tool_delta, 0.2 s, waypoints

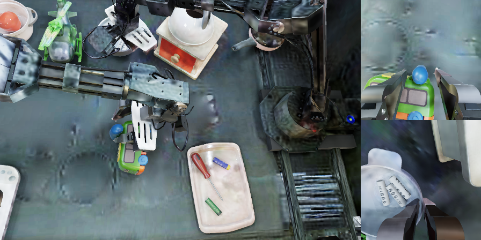R -23 663 455, -2 100 0, 70 1 -72, 3. L -42 642 208, -53 85 -5, -12 -1 99, 43. Camera 713, 16 92 35, 99 -17 0

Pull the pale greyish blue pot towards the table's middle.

R502500501499501500497 L504496497499500500505
